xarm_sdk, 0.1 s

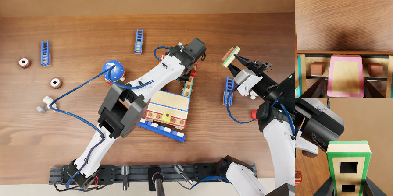R 345 -245 269, 80 59 -12, 43 -41 80, 31. L 404 -101 54, 31 -6 -95, -26 -97 -3, 37. Camera 61 29 780, 30 -1 -95, -2 -100 0
right.set_servo_cartesian([345.4, -245.2, 268.5, 98.5, -35.6, 121.5])
right.set_gripper_position(287)
left.set_servo_cartesian([404.1, -101.4, 54.4, -178.4, -18.2, -15.4])
left.set_gripper_position(339)

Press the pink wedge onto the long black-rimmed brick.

right.set_servo_cartesian([345.5, -245.0, 268.6, 98.5, -35.6, 121.5])
right.set_gripper_position(0)
left.set_servo_cartesian([409.1, -96.5, 105.0, -179.8, -21.0, -13.9])
